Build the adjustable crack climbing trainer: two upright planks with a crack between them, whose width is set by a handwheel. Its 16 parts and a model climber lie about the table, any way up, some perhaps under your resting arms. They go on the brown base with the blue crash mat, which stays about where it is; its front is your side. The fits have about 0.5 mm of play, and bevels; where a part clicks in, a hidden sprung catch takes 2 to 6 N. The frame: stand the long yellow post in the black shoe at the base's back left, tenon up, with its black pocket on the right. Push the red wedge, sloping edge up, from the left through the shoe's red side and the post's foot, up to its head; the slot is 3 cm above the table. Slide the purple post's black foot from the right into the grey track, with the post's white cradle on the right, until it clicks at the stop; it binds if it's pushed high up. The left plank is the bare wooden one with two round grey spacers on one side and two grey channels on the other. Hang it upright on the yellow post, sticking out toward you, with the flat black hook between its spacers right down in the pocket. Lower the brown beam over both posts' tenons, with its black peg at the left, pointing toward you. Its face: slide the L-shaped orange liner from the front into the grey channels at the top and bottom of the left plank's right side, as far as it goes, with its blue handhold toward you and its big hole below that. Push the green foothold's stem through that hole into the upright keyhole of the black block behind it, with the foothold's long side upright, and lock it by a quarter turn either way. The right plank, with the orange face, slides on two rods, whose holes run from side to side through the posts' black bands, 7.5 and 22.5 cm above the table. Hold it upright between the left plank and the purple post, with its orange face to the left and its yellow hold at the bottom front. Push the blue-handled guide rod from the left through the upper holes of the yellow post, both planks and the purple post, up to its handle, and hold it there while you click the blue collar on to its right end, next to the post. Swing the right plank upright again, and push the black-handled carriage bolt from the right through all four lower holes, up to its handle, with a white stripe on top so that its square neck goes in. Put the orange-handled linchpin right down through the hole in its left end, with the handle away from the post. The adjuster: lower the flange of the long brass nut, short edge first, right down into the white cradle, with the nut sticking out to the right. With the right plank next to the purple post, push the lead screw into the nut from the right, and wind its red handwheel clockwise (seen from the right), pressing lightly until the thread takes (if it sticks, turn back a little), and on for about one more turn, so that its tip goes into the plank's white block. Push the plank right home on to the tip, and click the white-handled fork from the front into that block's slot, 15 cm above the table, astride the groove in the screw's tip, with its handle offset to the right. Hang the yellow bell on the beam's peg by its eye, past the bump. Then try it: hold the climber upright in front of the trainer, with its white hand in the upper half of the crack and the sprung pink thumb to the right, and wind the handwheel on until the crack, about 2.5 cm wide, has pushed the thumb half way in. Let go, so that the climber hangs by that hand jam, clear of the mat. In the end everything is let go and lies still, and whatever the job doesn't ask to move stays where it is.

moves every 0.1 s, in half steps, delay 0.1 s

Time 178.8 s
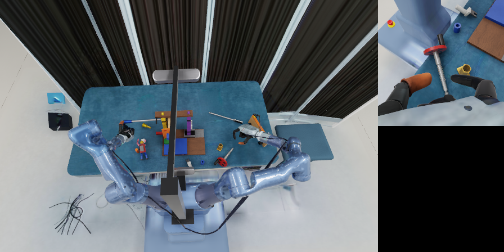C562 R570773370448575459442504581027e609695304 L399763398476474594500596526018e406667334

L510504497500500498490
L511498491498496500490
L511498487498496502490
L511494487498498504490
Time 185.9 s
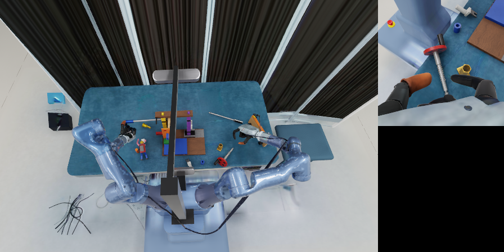C562 R570773370448575459442504581027e609695304 L401762398476471593499595530018e408669336

L508506494500500498490
L509500488500498502490
L511500485498496502490
L511498487498496502490
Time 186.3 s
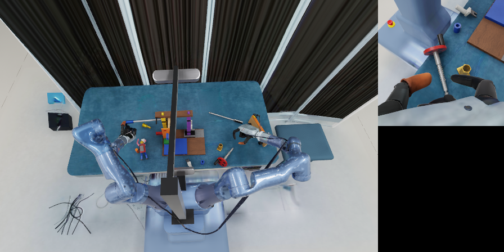C562 R570773370448575459442504581027e609695304 L402762397474470592498595531018e408669337

L511494489498498504490
L511494491498500506490
L510492495498502508490
L508492500498504508490
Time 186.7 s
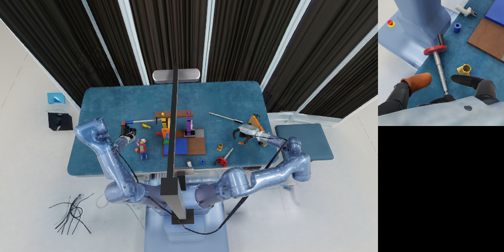C562 R570773370448575459442504581027e609695304 L402760396473469591493595530018e411667337

L508492502498506506490
L508492508498508504490
L507492512500510502490
L507492514502510502490
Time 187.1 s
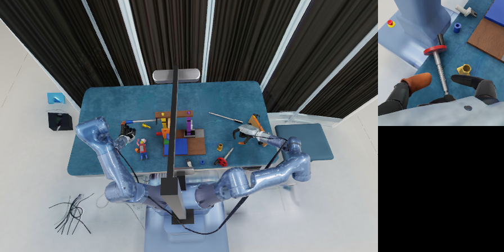C562 R570773370448575459442504581027e609695304 L402759397477470593491595528018e412665336

L507496514502508500490
L507500516500508498490
L507502516500510498490
L507504514502508496490
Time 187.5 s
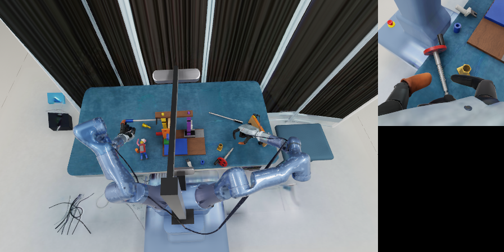C562 R570773370448575459442504581027e609695304 L402759399482471594493596529018e410666336

L505508510502506494490
L498512508500502494490
L492512502500498494490
L490514497500496492490
